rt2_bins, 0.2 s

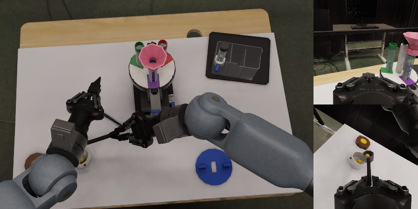R 451 140 97, 7 76 -64, 87 26 41, 10. L 576 162 181, 88 -30 -38, -32 -95 0, 0. Camera 175 44 1147, 32 -2 -95, -7 -100 0

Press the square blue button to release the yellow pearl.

0 130 131 127 127 126 130 255 128 128 128 128 128 128 255
